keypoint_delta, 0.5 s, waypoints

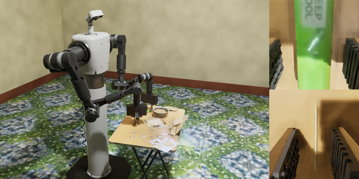R 14 878 1697, -1 100 1, -100 -1 -8, 22. L 116 876 1923, -1 100 -1, 83 0 -56, 40. Camera 895, 0 34 94, 100 0 0

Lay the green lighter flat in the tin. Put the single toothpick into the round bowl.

R499505501496500499505500500 L498505499504500497497500502
